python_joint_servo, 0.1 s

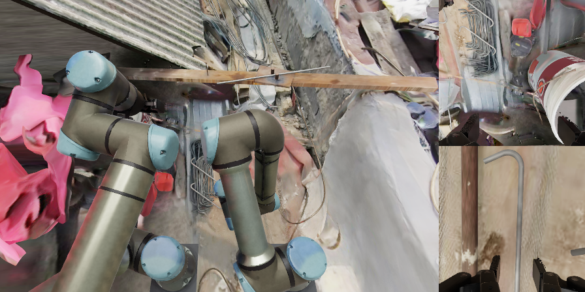R joints 108 -40 144 -203 -107 7, 332 -42 -82, 22 -23 -95, -16 95 -27, 41. L joints 73 -126 112 -104 -81 -14, 379 279 515, 49 2 -87, -1 100 2, 88. Camera -119 36 1050, 57 1 -82, 0 -100 -1
right.servo_j([1.889, -0.694, 2.506, -3.538, -1.867, 0.118])
right.gripper.move(0.041)
left.servo_j([1.282, -2.201, 1.954, -1.821, -1.419, -0.241])
left.gripper.move(0.088)

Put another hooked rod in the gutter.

right.servo_j([1.889, -0.761, 2.524, -3.488, -1.867, 0.118])
right.gripper.move(0.040)
